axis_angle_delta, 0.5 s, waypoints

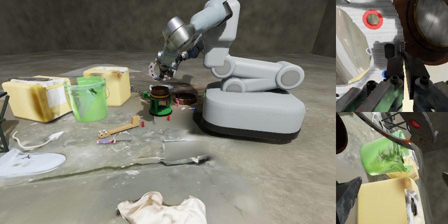R 374 -243 404, 68 70 -21, 33 -3 94, 94. L 388 -21 296, 33 -69 -64, -1 68 -74, 4. Camera 43 1275 603, 20 -89 -40, -98 -22 0

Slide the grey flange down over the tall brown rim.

right position: -1.1 2.1 -7.3; rotation: 0.39 0.89 -0.24 36.7; gripper: 10.1
left position: 0.0 3.7 -0.9; rotation: 0.99 0.13 0.06 27.3; gripper: 0.0
